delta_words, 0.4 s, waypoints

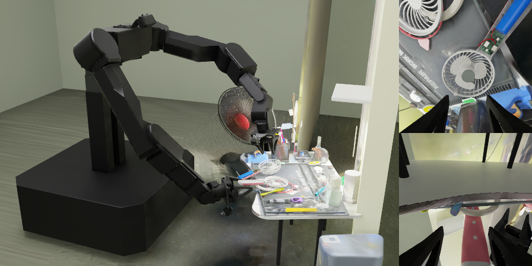R 183 785 1563, 98 -12 17, -16 4 99, 57. L 282 714 1734, 21 98 1, -82 17 54, 47. Base. Camera 806, 0 34 94, 100 0 0

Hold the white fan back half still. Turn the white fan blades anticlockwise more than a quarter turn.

R left 8 up 25 away 12 tipnear 9 ccw 2 tipleft 27 open 1 L open 1 B500500499
